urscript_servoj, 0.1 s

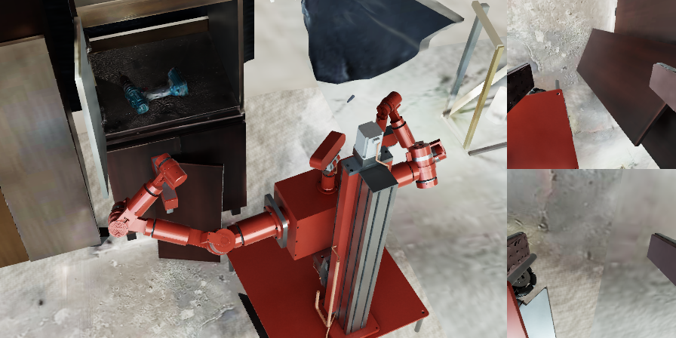R joints 141 -58 -102 -102 51 142 26, 369 -415 -338, 0 -1 -100, -1 -100 1, 94. L joints -34 33 -36 -113 -127 128 -158, 315 471 -39, 28 -4 -96, 96 -8 28, 94. Torso joints 120. Base. Head 33 13. Camera -1263 855 2032, 58 -26 -77, -41 -91 0
servoj([2.4580, -1.0063, -1.7742, -1.7723, 0.8912, 2.4745, 0.4548]) # right
rq_move(0) # right
servoj([-0.5990, 0.5676, -0.6359, -1.9648, -2.2252, 2.2410, -2.7650]) # left
rq_move(0) # left
set_torso([0.120])
set_base([0.000, 0.000, 0.0000])
set_head([0.5740, 0.2338])

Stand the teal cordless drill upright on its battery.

set_base([0.002, -0.009, -0.0165])
set_head([0.5721, 0.2338])
